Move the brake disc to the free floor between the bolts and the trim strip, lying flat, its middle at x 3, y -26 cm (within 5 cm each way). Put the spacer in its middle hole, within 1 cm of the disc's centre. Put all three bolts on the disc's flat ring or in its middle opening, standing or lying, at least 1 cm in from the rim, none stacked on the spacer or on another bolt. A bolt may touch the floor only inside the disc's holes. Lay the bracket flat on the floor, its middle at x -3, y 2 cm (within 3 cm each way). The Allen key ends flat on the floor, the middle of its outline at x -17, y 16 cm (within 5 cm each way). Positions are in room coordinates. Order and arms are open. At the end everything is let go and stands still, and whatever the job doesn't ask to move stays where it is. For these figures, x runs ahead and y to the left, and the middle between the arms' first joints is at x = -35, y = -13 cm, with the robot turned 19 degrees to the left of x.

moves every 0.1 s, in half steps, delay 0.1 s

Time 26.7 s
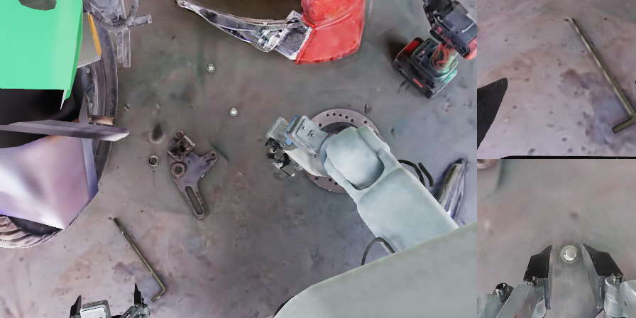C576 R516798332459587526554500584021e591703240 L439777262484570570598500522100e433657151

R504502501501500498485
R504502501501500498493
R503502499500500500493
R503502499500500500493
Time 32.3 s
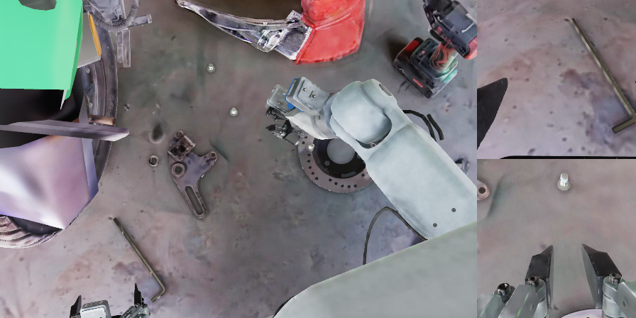C576 R514787344457588521543499590025e596703255 L439777262484570570598500522100e433657151

R455502518499492502500
R462502516500494500500
R471500511
R476500508500496500500
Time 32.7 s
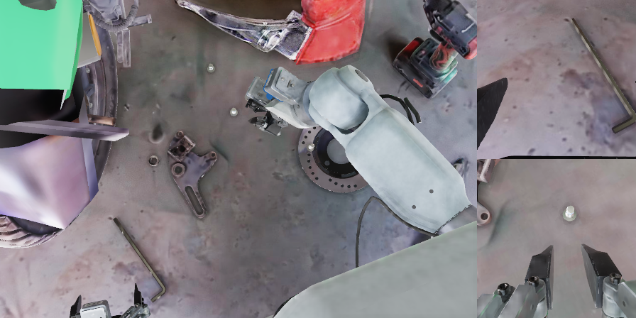C576 R506787347456588519538500592025e590704262 L439777262484570570598500522100e433657151

R480500508
R481498506499496502500
R481498506
R483500506
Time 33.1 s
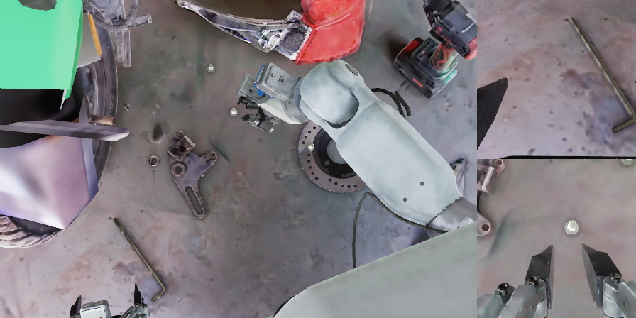C576 R503788349456588517536500593025e588704265 L439777262484570570598500522100e433657151

R481498506502498501500
R481498506e498498516
R488498504e501498515
R497498503
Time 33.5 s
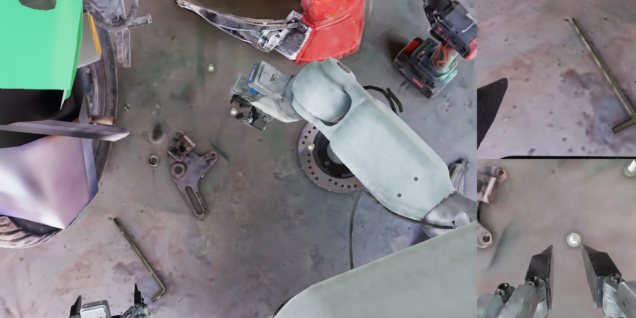C576 R499788350455588518536499593025e587704267 L439777262484570570598500522100e433657151

hold
hold
hold
R491518512
R483538524
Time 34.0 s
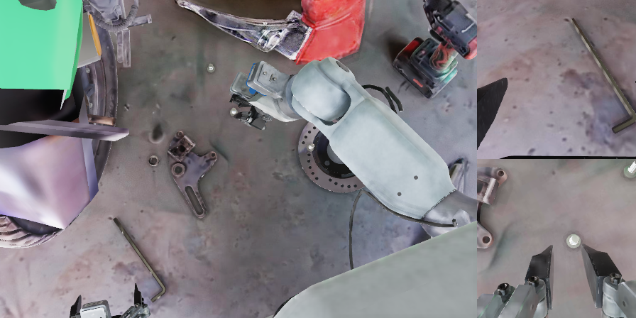C576 R499788350455588518535499594025e587704268 L439777262484570570598500522100e433657151

R481546517
R486546508
R494534500
R496518499e503496514
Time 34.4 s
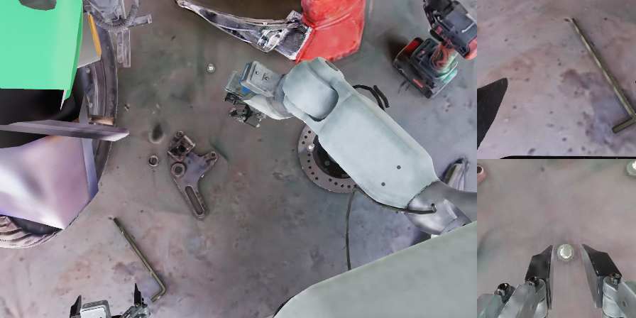C576 R497796353456588518535499594025e582704272 L439777262484570570598500522100e433657151

R496506500e510496514
hold
R500500500499500502475
R497500501499500502475
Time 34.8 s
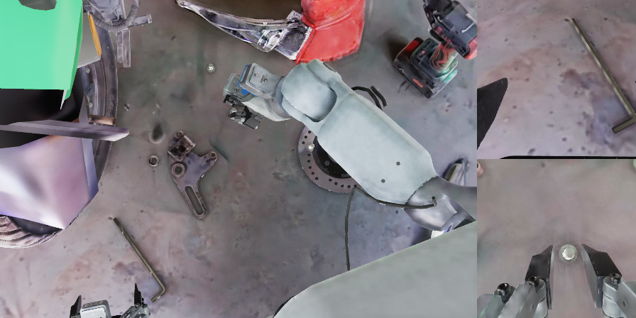C576 R496798353455588518535499594020e582703274 L439777262484570570598500522100e433657151

R499500502500500500485
R500500500500500500493
R500500500500500500493
R500500500500500500493
R500460500
R500420500
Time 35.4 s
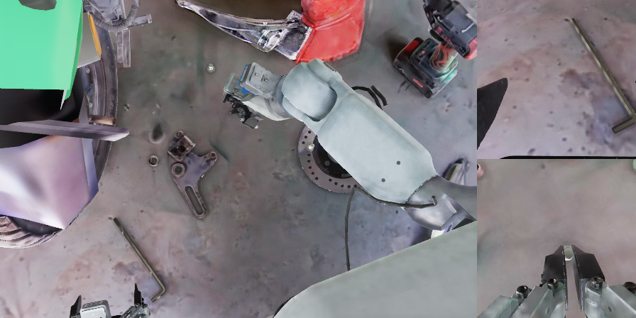C576 R496798353455588517535499594007e582703274 L439777262484570570598500522100e433657151

R494434504
R491474501
R498500493
R502502494
